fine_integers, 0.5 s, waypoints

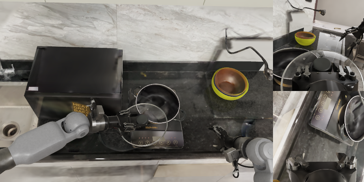R 430 -410 171, 52 26 -82, 73 36 58, 86. L 493 -95 221, 23 -91 -35, -94 -30 15, 53. Camera 3 -1 1250, 53 -6 -85, -3 -100 5
42955,-40999,17099,14371,23160,7341,8640,49348,-9504,22075,17500,-11431,10746,5310

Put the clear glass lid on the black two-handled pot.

42973,-40982,17114,14378,23163,7332,8764,59553,-17737,20718,20334,-10961,12192,3371
